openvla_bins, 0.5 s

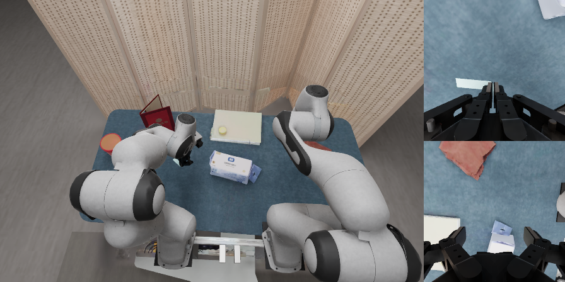R 339 7 1023, 2 51 86, -5 86 -51, 85. L -150 111 1177, -15 61 78, 70 62 -35, 3. Camera 1193, -2 -52 -86

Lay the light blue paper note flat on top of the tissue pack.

128 128 128 128 128 128 255 186 122 117 126 123 117 0
